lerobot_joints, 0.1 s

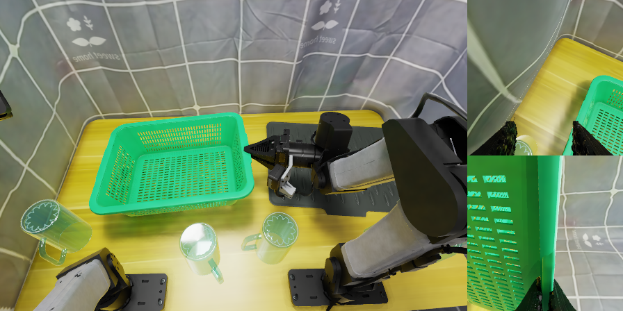R joints 3 91 22 52 -76 -104, 271 -52 142, 19 98 -9, 7 8 99, 6. L joints 29 56 87 -76 0 -1, 195 341 350, 62 35 -70, 49 -87 0, 40. Camera -67 3 592, 59 -3 -81, -3 -100 2
{"right_j1.pos": 3.3, "right_j2.pos": 91.4, "right_j3.pos": 22.3, "right_j4.pos": 51.6, "right_j5.pos": -76.0, "right_j6.pos": -104.1, "right_grip.pos": 6, "left_j1.pos": 29.5, "left_j2.pos": 56.1, "left_j3.pos": 87.5, "left_j4.pos": -75.9, "left_j5.pos": 0.1, "left_j6.pos": -0.6, "left_grip.pos": 43}

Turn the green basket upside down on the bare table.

{"right_j1.pos": 4.2, "right_j2.pos": 84.9, "right_j3.pos": 23.9, "right_j4.pos": 44.2, "right_j5.pos": -76.0, "right_j6.pos": -105.2, "right_grip.pos": 0, "left_j1.pos": 29.0, "left_j2.pos": 55.9, "left_j3.pos": 87.4, "left_j4.pos": -75.9, "left_j5.pos": -0.8, "left_j6.pos": -0.9, "left_grip.pos": 43}
